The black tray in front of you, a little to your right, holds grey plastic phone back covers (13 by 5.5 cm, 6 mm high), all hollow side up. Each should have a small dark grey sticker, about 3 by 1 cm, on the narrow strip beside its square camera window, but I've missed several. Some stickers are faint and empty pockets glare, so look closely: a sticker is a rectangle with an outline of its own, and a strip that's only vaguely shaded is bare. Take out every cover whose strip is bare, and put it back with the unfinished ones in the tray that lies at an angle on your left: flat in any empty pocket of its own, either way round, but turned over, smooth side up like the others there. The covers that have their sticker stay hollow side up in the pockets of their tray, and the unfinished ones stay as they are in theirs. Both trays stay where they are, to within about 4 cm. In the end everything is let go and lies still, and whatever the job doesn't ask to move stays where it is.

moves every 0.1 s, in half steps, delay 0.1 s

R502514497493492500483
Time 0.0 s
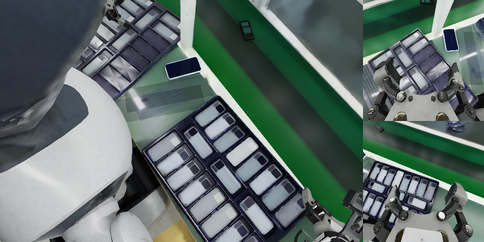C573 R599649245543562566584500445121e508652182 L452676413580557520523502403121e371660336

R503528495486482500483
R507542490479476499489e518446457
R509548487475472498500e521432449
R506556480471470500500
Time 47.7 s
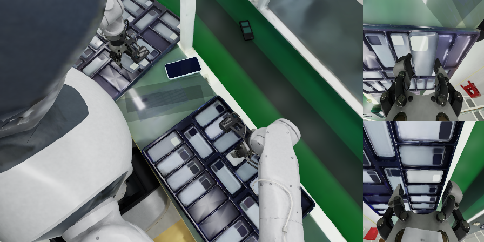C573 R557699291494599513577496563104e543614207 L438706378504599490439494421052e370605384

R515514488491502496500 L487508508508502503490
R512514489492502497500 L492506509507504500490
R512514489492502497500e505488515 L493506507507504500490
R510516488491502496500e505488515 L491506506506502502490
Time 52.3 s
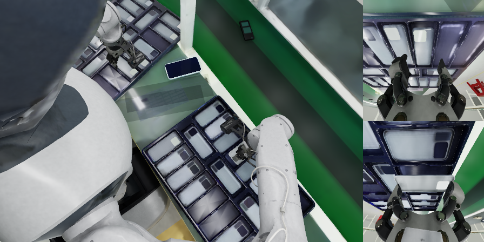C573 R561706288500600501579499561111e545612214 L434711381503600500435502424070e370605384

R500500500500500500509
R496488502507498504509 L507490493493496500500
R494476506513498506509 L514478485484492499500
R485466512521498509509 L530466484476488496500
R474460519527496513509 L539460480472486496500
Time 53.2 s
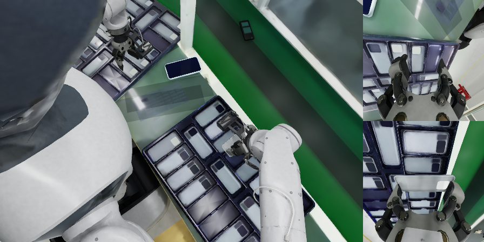C573 R552694295487595528576492564111e543611202 L444700371508595469447477418070e372608385

R459476526529496514509 L553470477470484495500
R458478525527498513509 L552470475470486495500
R456480524528498516509 L554470473467486495500
R456480526528496516509 L554472476467484495500
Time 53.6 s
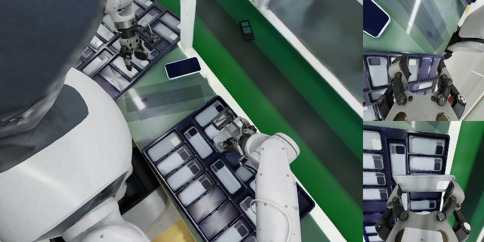C573 R543688301476585547575486564111e540613196 L455693365515585449455460420070e376615385

R458482525527496513509 L554474473467484495500
R455480528529496514509 L550476471467484495500
R455482528528496516509 L551476469467486495500
R457486529526496515509 L550478471469486496500
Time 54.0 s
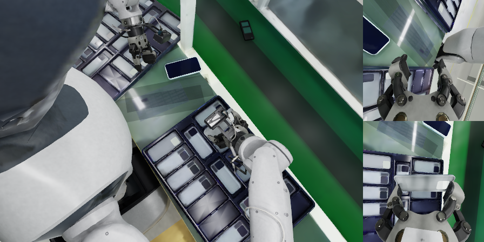C573 R534683308466570563575480563111e539616193 L466687358525569432462442427070e381621385

R454486530526496515509 L551478469467484495500
R454486530528496516509 L550478468467484495500
R453486531529494514509 L551480466466486497500
R455490533529496514509 L549482465466486497500
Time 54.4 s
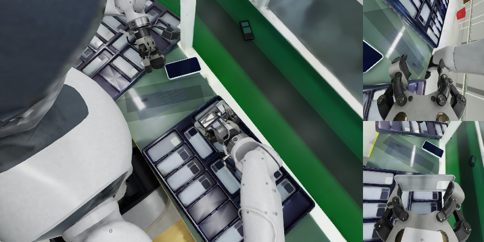C573 R525678314457551574575475561111e538620193 L477681352535551421468428439070e385627385

R455490535528496516509 L550484464466484497500
R454492534526494515509 L548484462466484497500
R455492535526494515509 L546486459466486497500
R457492536528496516509 L546486459466486497500
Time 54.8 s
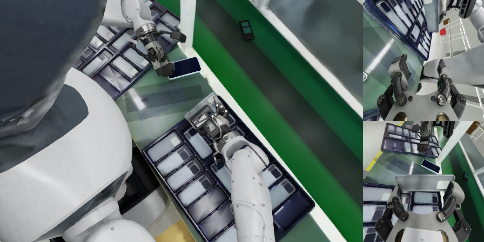C573 R515674322450527582576469557111e537627198 L488676344547527416472414457070e390635382

R458494539528496516509 L545488457466486497500
R460496536525496514509 L541492460471486497500
R473500523516496508509 L525496473479492499500
R480500520512496508509 L520498477484494499500e505530477
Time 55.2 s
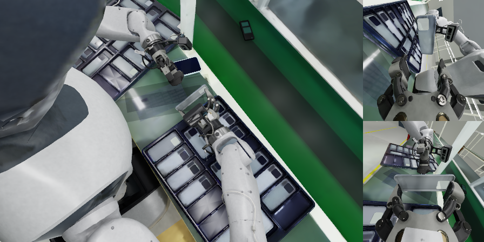C573 R508672327446509584577466554111e537633204 L496673337554510416473408471070e392641378

R482498524514498507509 L521498478485492497500e505532474
R480500523513498506509 L520496477485494497500
R485502516507498504509 L512498486493498500500
R491502511502500501509 L511498490
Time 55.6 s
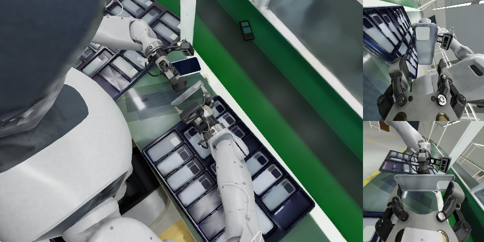C573 R505672331444500583578465552111e536637208 L500672333557502418473406479070e394646375

R493500510500500500509 L509498489
R492500509500500500509 L509496487
R492498509500500500509e493512503 L509498487
R493500510500500500509e493512503 L508498488
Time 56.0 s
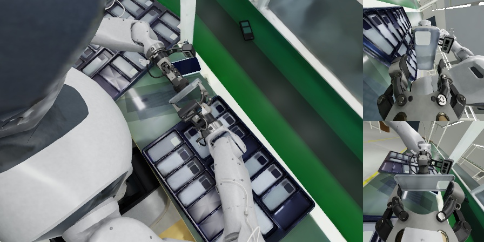C573 R503672333444499583578465552111e536638210 L501672332558502418473406479070e394647374

R492500509501500503509 L508498488498500499489
R492502509499500502509 L508498488500500500489
R498502506500502500509 L504500491500500500474
R501500503500500500509 L502500494501500498479e501508491
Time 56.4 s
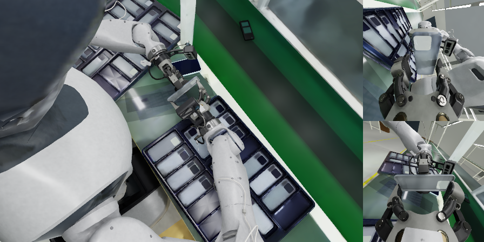C573 R502672335445500583578465552111e535640211 L503672330558501419473406479053e395648373

R497496501502500501509 L501502496500500500487e501508491
R497494501502500501509 L499502497500502500489
R497494501502500501509 L499502497500502500490
R497494501502498501509 L501502498500500500490
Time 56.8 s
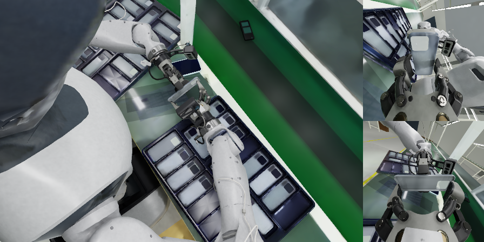C573 R502673335445500583578465552111e535640211 L503672330558502419473406479052e395648373

R497496501502498501509 L499502497
R497496501502500501509
R496496502500500500509
R496496502500500500509
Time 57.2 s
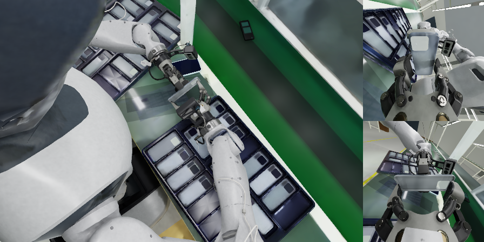C573 R502673335445500583578465552111e535640211 L503672330558501419473406479052e395648373

R497496501502498501509
R497494501502498501509
R497496501500500500509
R497496501500500500509
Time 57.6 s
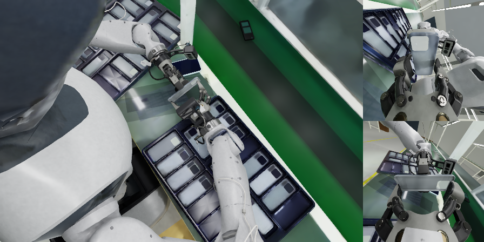C573 R502673335445500583578465552111e535640211 L503672330558501419473406479052e395648373

R497496501502500501509
R497496501502498501509
R497496501502498501509
R497496501500500500509
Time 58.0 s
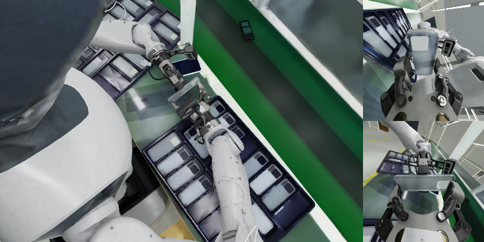C573 R502672335445500583578465552111e535640211 L503672330558501419473406479052e395648373

R497496501500500500509
R497496501502498501509
R497496501502498501509
R499498502500500500492
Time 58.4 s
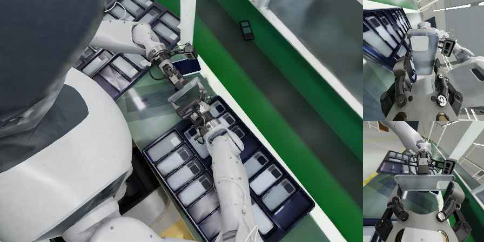C573 R502672335445500583578465552111e535640211 L503672330558501419473406479052e395648373

R497498501500500500492
R497496501502500501494
hold
hold
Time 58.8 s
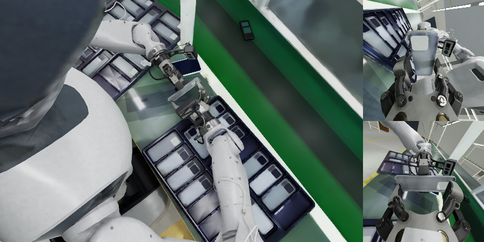C573 R502672335445500583578466552108e535640211 L503672330558501419473406479052e395648373

hold
R505500492500500500507 L491502511
R509500482 L480502523
R514508468490502493500 L465508539511506502490
R518520457477504487514 L457508548521508501490
R515520455473504487500 L454506551529510503490
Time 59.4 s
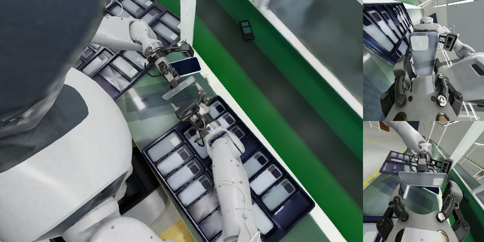C573 R502671332445503583578466553107e535638207 L497674334555506417473407476052e393646375

R510520456471506486495 L450508544534514503490
R504522457469506485487 L449508541534516503490e478466519
R502522456470506483491 L447510537534516503490e476466515
R501522458472506484500 L446510534532514502490
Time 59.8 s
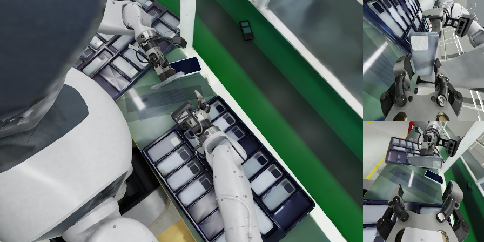C573 R501674325449525582576469557106e536631199 L486677341546527415472414458052e388638379

R499524458471506486500 L443514532534514503490
R496526459471504486500 L443516529534514503490
R495524461471504486500 L442516527534516503490
R494524462471506486500e495494482 L442518527534516503490
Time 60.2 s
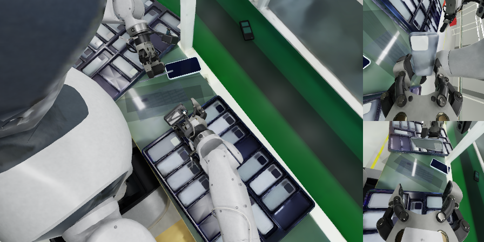C573 R499679317455548575575475561105e536626193 L473682348535551421468427439052e381629382

R494522462472506484500e494498487 L442518527534516503490
R491524463471506486500 L441518524533516505490
R491524466471504486500 L443518522531516504490
R490524467474504485500 L443520522532516502490
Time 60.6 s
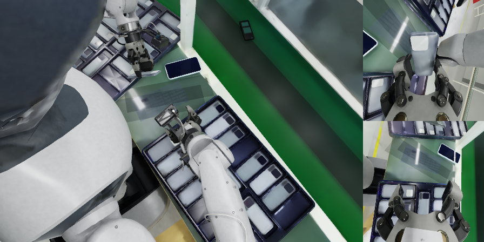C573 R496683311463565566575479563105e536625192 L462687352525567431463440429051e376621383

R488524468474504485500 L441522521534514503490
R486526467471504486500 L440522518533516505490
R486524470471504486500 L440522518533516505490
R484524470473504487500 L442522519533516505490
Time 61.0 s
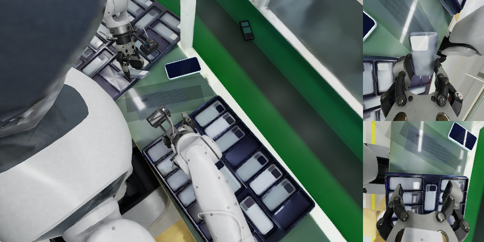C573 R493687305472580553575484564105e537626196 L450693357517583447456458421051e371610384

R483524472473504487500 L439524517533516505490
R483528472471504486500 L441526517533516505490
R484528473471502486500 L438528514532516506490
R483528475473502487500e503522557 L441530514532516506490
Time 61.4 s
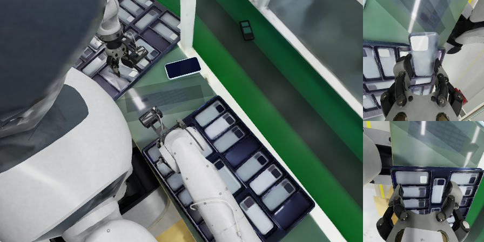C573 R489692299482591536576490564105e539628206 L438699362510594468448477418051e369599383

R488526478475504486500e502518556 L446528513527514506490
R491522485484502492500 L465518506517510504490
R494522487481502492500 L471516507515508503490
R499526483478504490500 L475516510515508503490
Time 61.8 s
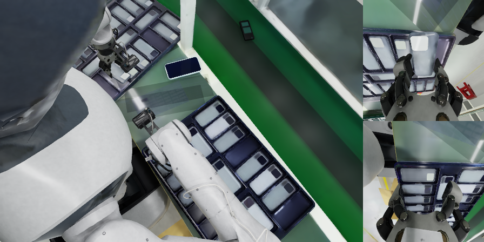C573 R486697296489597523577494564105e540630216 L430705365505599485441491420051e369593383

R496524488482502491500e508480558 L475516505514506504490
R498520489487502491500e512468551 L482512505511504502490
R509516494489500491500 L487508501506504502490
R507516493490502493500 L490506505506502502490
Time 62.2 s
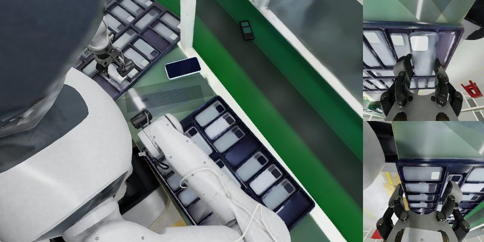C573 R484700293494599512577497564105e541628226 L426708366504600493438497422051e369592383

R507516493490504493500e506474535 L491508506506502502490
R504516493490502493500e506466542 L492508505506504502490
R513516499491500492500 L493508503506504502490
R511516498490502493500 L493508503
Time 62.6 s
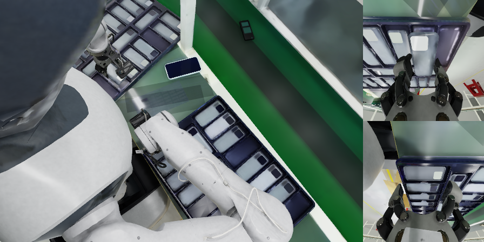C573 R483703292497600506577498563105e542624233 L424709368503600498436500423051e369593383

R509516497490504493500e499474538 L494508506504502501490
R507512497493502496500e500474529 L497506505
R514506500
R513506499
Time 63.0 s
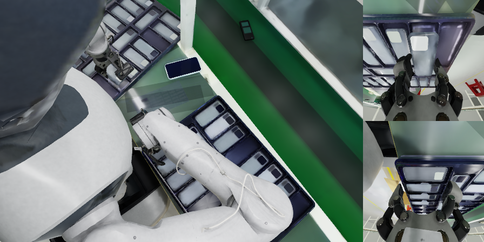C573 R483704292499600502578499563105e541621239 L423711368503600500435502424051e369593383

R510506499
R510506499
R511504498
R507504497
R506502499
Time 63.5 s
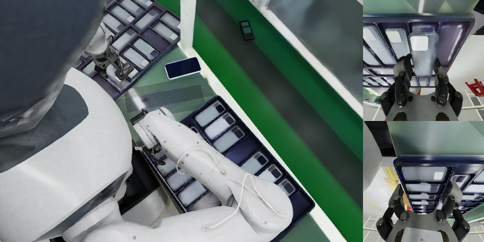C573 R484705292500600501578499563105e541621239 L423711368503600500435502424051e368594383

hold
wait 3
R499518502 L502516501
R498534503 L502532501500498500490
R494542501 L498538499
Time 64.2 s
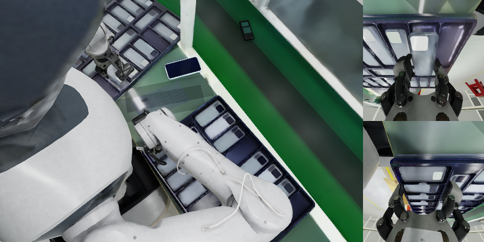C573 R485708292501600501578499562105e541622239 L424714369503600501436502424051e368597383

R494540501e496496521 L497536498
R496532499e497488522 L497528498
R502522501 L497522498
R499514502 L497514498
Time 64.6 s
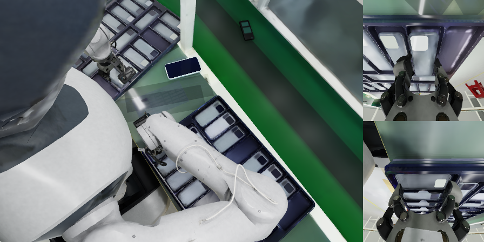C573 R485714292500600501578499562105e540622242 L424719368503600501436502423051e368603383

R497512501 L497510498
R496508499500500500509 L497504501501500503514
R496508499502500501509e500490512 L497502501501500503511
R497508501502500501513e500486512 L500500500500500500507
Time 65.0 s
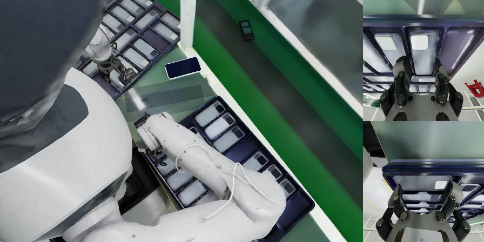C573 R485716292500600501578499562110e540622242 L423720368502600501436502423057e368605382

R502506504500500500509
R502492504500500500508 L499488502
R502478504500500500508 L499478502
R501450503501500498508 L502460501500500500509
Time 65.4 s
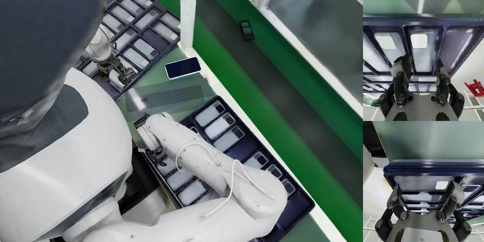C573 R485715292500600500578500562115e540620243 L423719368501600501436501423061e368603383

R498428503 L504444501501500498509
R497450505 L503462502501500498506
R499482504e504480501 L502486501
hold
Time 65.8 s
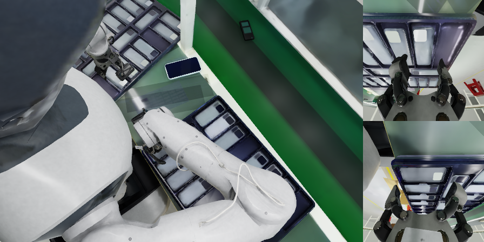C573 R485706292501600501579499562120e541615243 L423712368502600501436502423070e368595383

hold
hold
hold
hold
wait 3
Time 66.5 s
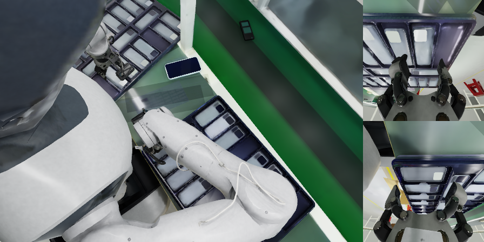C573 R484706292501600501578499562120e541615243 L423712368502600501436502423070e368595383

R500516500500500500484
R500530500502500501484
R498540499499500502489
R499540497
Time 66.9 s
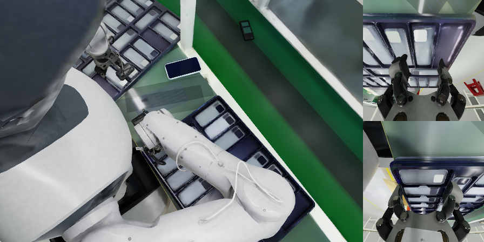C573 R484709293500600502578499562106e541616244 L423712368502600501436502423070e368595383

R500532500
R500526500
R500520500
R501516498e497500508
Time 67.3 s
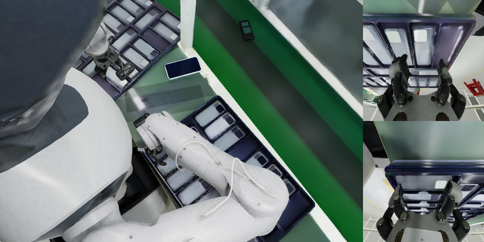C573 R484715293500600501578499562105e540619245 L423712368502600501436502423070e368595383

R500510500500500500509e498496506
R503508499501500498509
R501508498500500500513
R501506498500500500511
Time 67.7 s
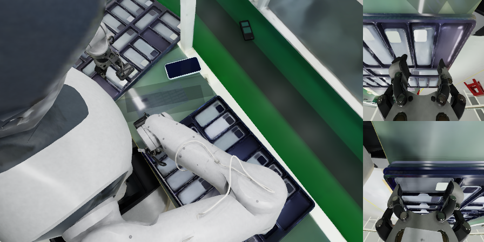C573 R484717292500600501578499562111e540618245 L423712368502600501436502423070e368595383

R503490499500500500509
R503476499500500500509
R503448499500500500509
R503428502501500498509
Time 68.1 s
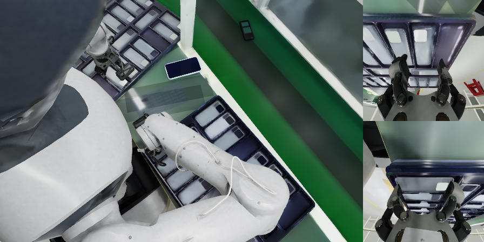C573 R484713292499600501578500563111e540617245 L423712368502600501436502423070e368595383

R504452505501500498509
R504484505501500498509
R504498501500502500509
R503500499500502500509
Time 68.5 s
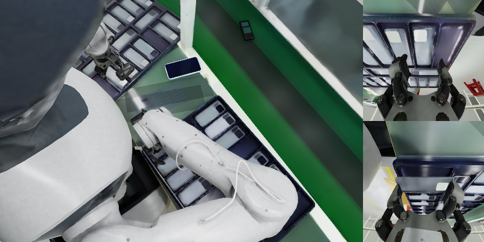C573 R484706292500600501578499563111e542613243 L423712368502600501436502423070e368595383

R502500501500500500509
R502500501500500500509
R502500501500500500509
R502490504508500503509 L509488494491496499500
R504480505514498507509 L516478487485494497500
R508470510521496511509 L533468490479488496500
R515466514527498513509 L542462487472486496500
R520468518527498513509 L555462493470484495500
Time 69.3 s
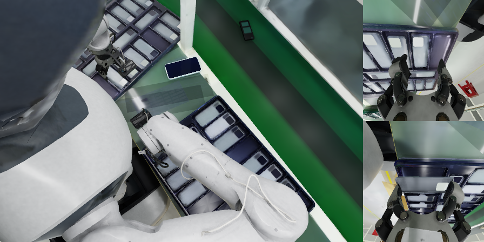C573 R484701294494599513577496564111e544611235 L427706363503599486441490420070e369594383

R521472519527498513509 L559466491470484495500
R523474520527498513509 L560468489470484495500
R523474520525498514509 L560470489470484495500
R525476521526498512509 L561472490468484494500
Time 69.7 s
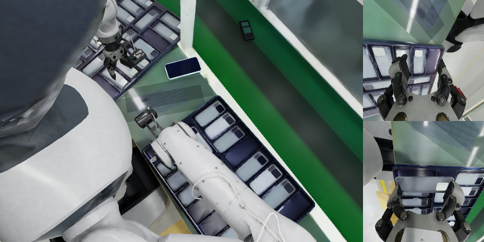C573 R488694299483593533575491565111e545609219 L439698359509593464450473418070e369600383

R523478523527498513509e490510427 L563472488468484494500
R522480521526498515509e487514432 L561474487470484495500
R524480525526500515509 L562474486467484495500
R526482526526500512509 L562474486467484495500
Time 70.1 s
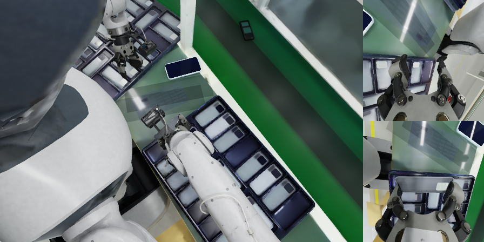C573 R491689304473582550574485566111e544610206 L451692355517581444457455422070e371611384

R524482525526500512509 L562476486467484495500
R524484525526498515509 L560478482467484495500
R524484525526498515509 L558480481467484495500
R525486528525498514509 L556480480469484496500
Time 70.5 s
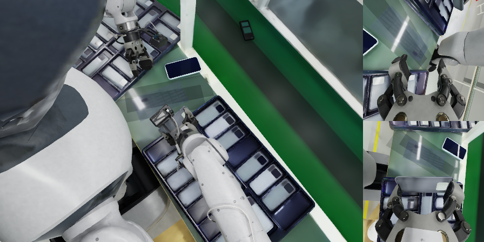C573 R495683310464567564574479564111e542611199 L464685352527565429464438430070e377622383

R520486528525498514509 L557482478468484498500
R522486529526498512509e494526494 L559482476466486497500
R519488529526498512509e496528499 L557484475466486497500
R518490531526498515509 L556484472466484497500
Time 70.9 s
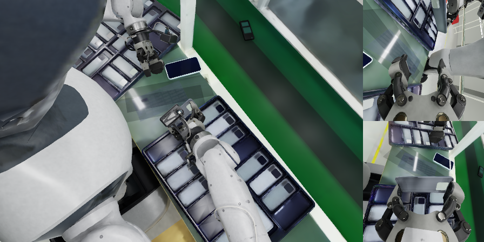C573 R499679316456550575575474561111e541615198 L476680347538545419469424443070e383631382

R515490531526496515509 L556484472466484497500
R511490534526496515509 L556486470466486497500
R509490534526496512509 L555488467466486497500
R506492535526496512509 L553490463466486497500
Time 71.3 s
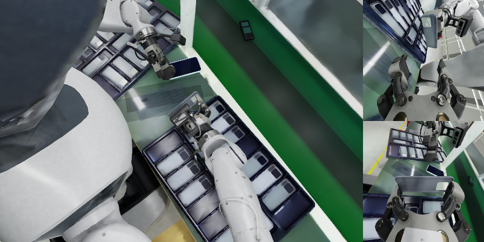C573 R502675322450529582576470557111e541620201 L488675342548524416472413460070e388639379

R505492532523496513509 L545494465471486497500
R502498523513496509509 L529500474479492499500
R499498523514496507509 L520500477484494499500
R497494527518496509509e494536527 L521500478486494500500
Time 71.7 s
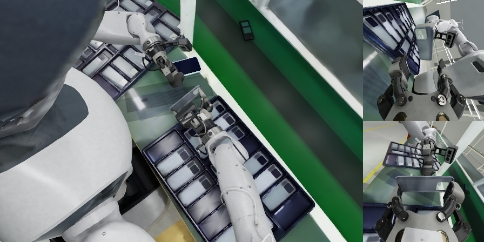C573 R504673327447512584577467554111e541625207 L497672336555507417472408474070e392646374

R495498526516498508509e491536528 L518502476487496501500
R496500514508500505509 L510504485493498500500
R495502508505498503509 L505504489
R496498509507498504509 L507504490
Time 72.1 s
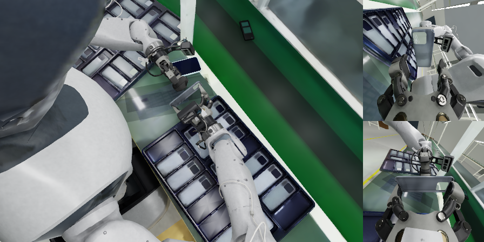C573 R503671331445502583578466552111e540630211 L500672333558501418472406479070e393648372

R495500511505500503509 L506504487
R494500513502500501509 L506502487
R494500513500498500509 L506502487
R494500513500500500509 L507502486
